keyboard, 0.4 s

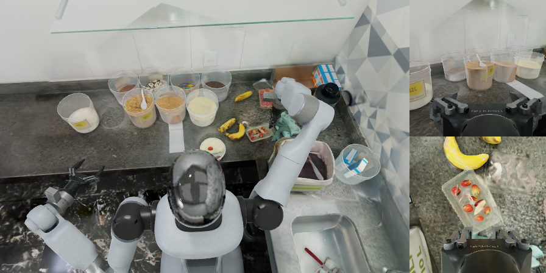R 366 1133 741, -1 100 1, 22 0 98, 37. L -497 1019 460, 33 26 91, 94 1 -34, 102. Camera 1390, 0 86 51, 100 0 0

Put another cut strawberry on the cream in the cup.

R> a5 f46 s1 k2 e4 l6 x9
